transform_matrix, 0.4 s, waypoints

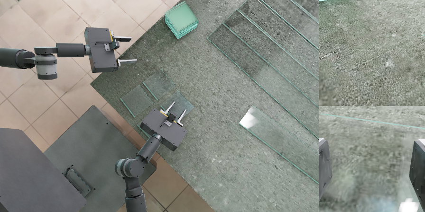R 554 -132 20, 87 14 -48, 15 -99 0, 46. L 582 161 88, 74 -46 -48, -52 -85 1, 85. Base. Head 0 48. Camera 412 -166 885, 11 11 -99, 70 -72 0
right matrix: 0.472 0.154 0.868 0.554 0.071 -0.988 0.136 -0.132 0.878 -0.002 -0.478 0.020; gripper: 0.046
left matrix: 0.412 -0.525 0.745 0.582 -0.249 -0.851 -0.462 0.161 0.877 0.005 -0.481 0.088; gripper: 0.085
base: 0.000 0.000 0.000
head: -0.001 0.835

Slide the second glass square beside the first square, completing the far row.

right matrix: 0.476 0.151 0.866 0.551 0.072 -0.989 0.133 -0.133 0.877 -0.001 -0.481 0.023
left matrix: 0.413 -0.524 0.745 0.582 -0.249 -0.852 -0.461 0.161 0.876 0.005 -0.483 0.088; gripper: 0.084
head: 0.000 0.833
